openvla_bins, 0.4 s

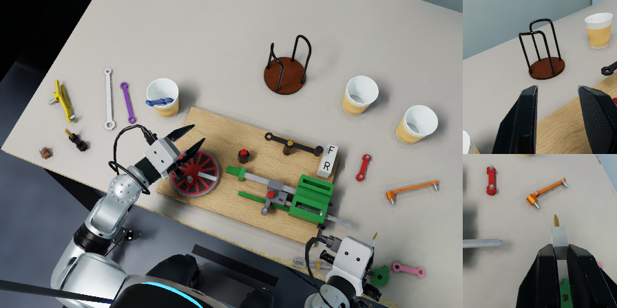R 248 175 786, 61 -46 64, 79 36 -49, 8. L -70 -38 845, 74 -60 30, 63 78 0, 29. Camera 944, 0 -33 -94

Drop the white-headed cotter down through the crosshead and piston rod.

97 105 136 74 117 72 0 128 128 128 128 128 128 94
